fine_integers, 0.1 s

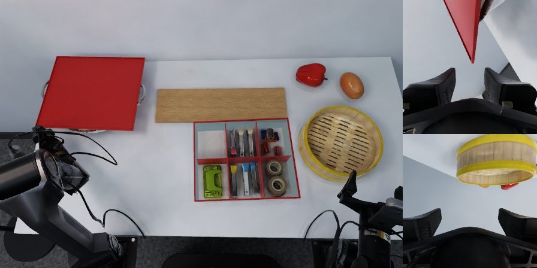R 169 -360 155, 89 -35 -29, 37 93 -1, 98. L 322 536 100, 66 71 -26, -38 1 -92, 39. Camera 10 15 854, 38 6 -92, 2 -100 -5
16869,-35975,15541,3413,18439,-2697,9825,32187,53588,9990,-16024,9182,-3218,3890

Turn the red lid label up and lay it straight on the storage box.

16870,-35974,15556,3404,18441,-2700,9904,32161,53889,9989,-16006,9125,-3110,3988
